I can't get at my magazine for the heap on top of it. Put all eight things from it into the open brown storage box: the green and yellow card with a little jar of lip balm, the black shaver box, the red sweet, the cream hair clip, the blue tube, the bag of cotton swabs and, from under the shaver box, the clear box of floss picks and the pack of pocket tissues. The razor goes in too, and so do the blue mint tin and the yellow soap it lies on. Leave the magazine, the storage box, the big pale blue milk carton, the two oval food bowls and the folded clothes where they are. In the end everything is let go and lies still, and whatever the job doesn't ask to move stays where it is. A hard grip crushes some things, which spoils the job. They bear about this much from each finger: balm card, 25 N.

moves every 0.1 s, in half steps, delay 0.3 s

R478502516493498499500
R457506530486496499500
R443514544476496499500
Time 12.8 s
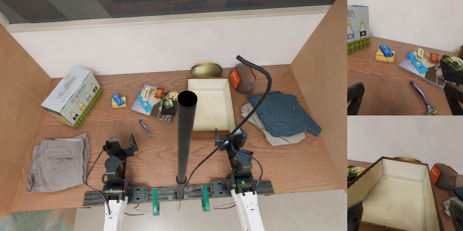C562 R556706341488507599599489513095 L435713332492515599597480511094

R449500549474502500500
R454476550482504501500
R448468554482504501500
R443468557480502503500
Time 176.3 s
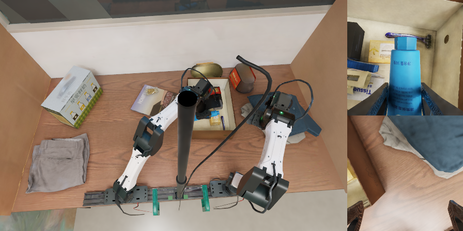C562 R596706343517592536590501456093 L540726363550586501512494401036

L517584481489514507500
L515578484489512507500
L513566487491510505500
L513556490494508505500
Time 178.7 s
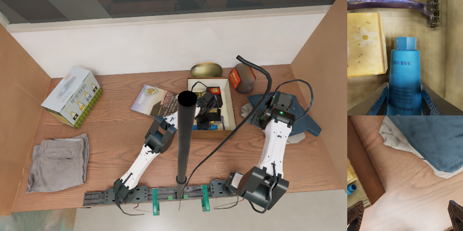C562 R596706343517592536590501456093 L542752359539592488501487401036

hold
hold
hold
hold
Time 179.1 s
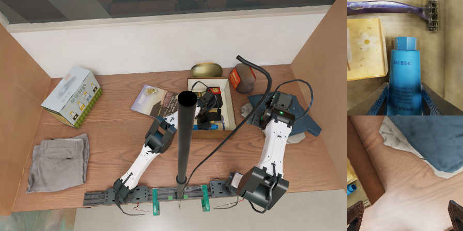C562 R596706343517592536590501456093 L543752358540591488500486401036

hold
L500500500500500500514
L500500500500500500514
L500502500500500500508
hold
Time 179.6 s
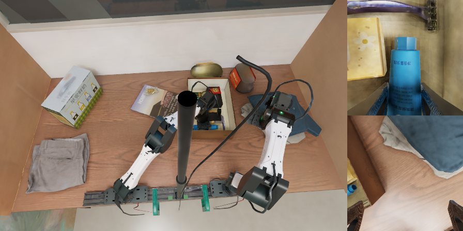C562 R596706343517592536590501456093 L543752358540591487500486401038

hold
hold
hold
hold
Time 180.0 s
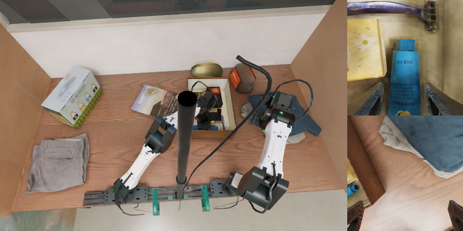C562 R596706343517592536590501456093 L543752358540591487500486401048

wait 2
L500474503502498497500
L504446505506498492500
L504404511508496486500
L503364515512492479500
L495326529518486473500
L496350525516488477500
L481360531514482478500
L459378544512476479500
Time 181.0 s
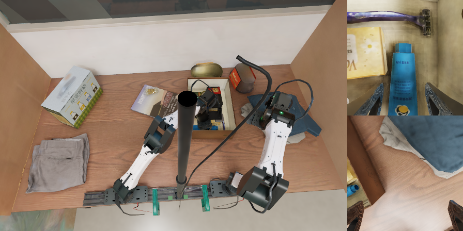C562 R596706343517592536590501456093 L544745358543590489500488401048

L440372555513472477500
L426382559512472479500
L423398554509474482500
L426424546505478484500
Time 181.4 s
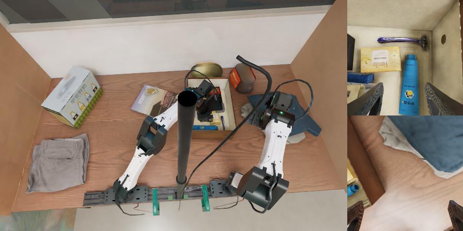C562 R596706343517592536590501456093 L542726364553585499505496400048

L449450526501486488500
L445460528501488488505
L436462531501488488505
L421458540504486488500
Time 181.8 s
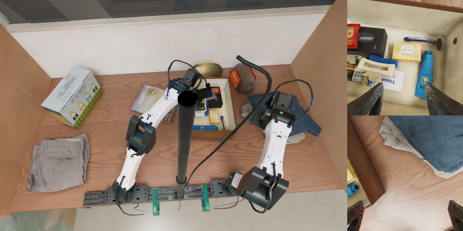C562 R596706343517592536590501456093 L532714374559580510517500402048

L438456531506488489500
L440458529507492491506
L437464529506492489506
L426470534506492489500
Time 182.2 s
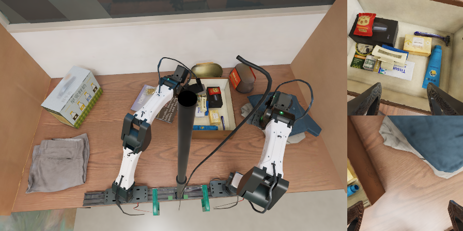C562 R596706343517592536590501456093 L522714380561578513524497403053

L436472527506494492500
L438474528508494493505
L438480528508494493505
L429486533507494491500
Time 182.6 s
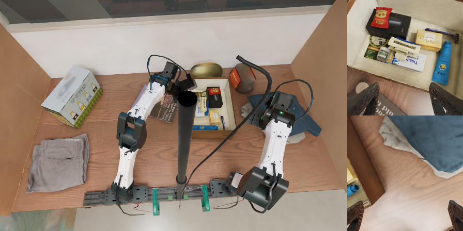C562 R596706343517592536590501456093 L513713386563576516529496404058

L439488526505494494500
L436498527505494494505
L438506528505496494505
L431516533502496494500
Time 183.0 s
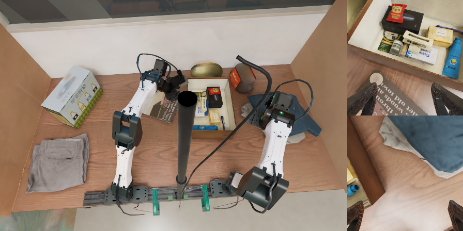C562 R596706343517592536590501456093 L503712392564574520533497406063

L442518526501496496500
L440526529501496496506
L440522532504496495506
L429524539506496495500
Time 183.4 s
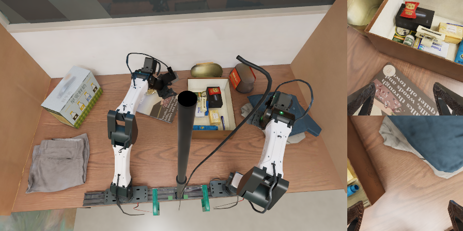C562 R596706343517592536590501456093 L493713397565572524536498407068

L443518532506496495500
L443518532506496495505
L441516530508498493505
L430526535508498493500
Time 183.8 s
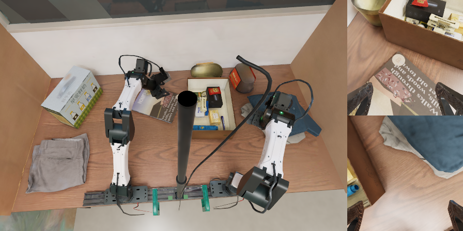C562 R596706343517592536590501456093 L484719401566571526539497408073

L442520529506498495500
L442518529508498496500
L442516529509500495500
L433524531511500493500
